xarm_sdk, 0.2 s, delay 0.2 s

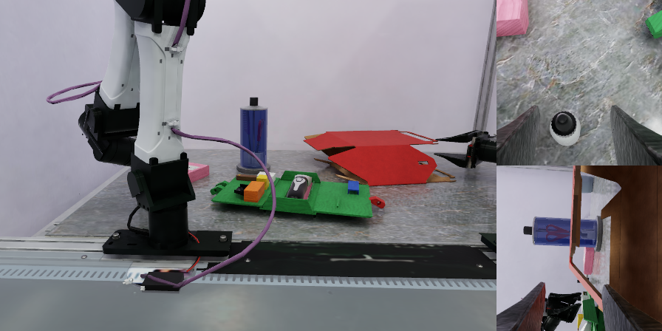R 463 -329 81, 69 73 0, 1 0 -100, 36. L 255 360 49, 78 -52 -35, -56 -83 0, 45. Camera -551 157 300, 96 4 -26, 4 -100 0
right.set_servo_cartesian([463.3, -329.0, 81.1, -89.8, -0.5, -43.5])
right.set_gripper_position(353)
left.set_servo_cartesian([255.1, 359.5, 48.7, 179.6, -69.5, -33.4])
left.set_gripper_position(442)

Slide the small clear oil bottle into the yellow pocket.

right.set_servo_cartesian([463.4, -329.0, 81.2, -89.8, -0.4, -43.5])
left.set_servo_cartesian([257.8, 365.5, 44.5, 181.3, -67.4, -33.4])
left.set_gripper_position(434)
